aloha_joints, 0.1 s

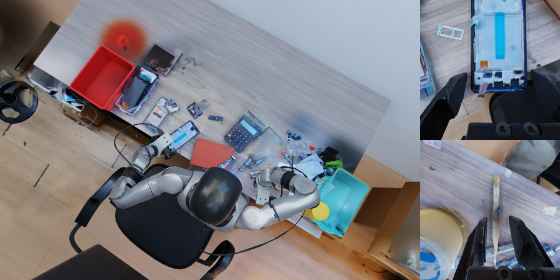R joints -97 -54 129 -25 -37 -26 36, 137 -150 22, -17 -7 -98, -41 91 0, 26. L joints 62 46 26 -29 -28 18 -31, 86 273 12, 52 -21 -83, -38 -93 0, 81. Camera 40 35 1218, 13 8 -99, 52 -86 0
[1.076, 0.799, 0.450, -0.514, -0.480, 0.321, -0.535, 0.98, -1.685, -0.944, 2.251, -0.442, -0.641, -0.459, 0.624, 0.32]

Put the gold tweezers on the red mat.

[1.117, 0.818, 0.512, -0.562, -0.516, 0.360, -0.547, 1.00, -1.660, -0.931, 2.254, -0.420, -0.660, -0.439, 0.617, 0.31]
